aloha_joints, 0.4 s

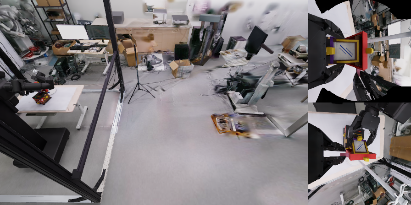R joints -53 -66 63 -134 -41 57 18, 429 -129 260, 36 44 -83, 93 -27 26, 20. L joints -18 29 -60 -121 56 31 60, 418 -23 200, 80 -23 -55, -28 -96 0, 98. Camera -1253 -1711 1713, 67 -1 -74, -2 -100 0
[-0.313, 0.514, -1.040, -2.111, 0.978, 0.547, 1.045, 0.90, -0.918, -1.147, 1.097, -2.334, -0.714, 0.989, 0.310, 0.18]

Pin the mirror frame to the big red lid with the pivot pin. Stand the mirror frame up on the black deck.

[-0.313, 0.514, -1.039, -2.111, 0.978, 0.547, 1.045, 0.52, -1.005, -1.070, 1.081, -2.132, -0.795, 1.013, 0.568, 0.00]
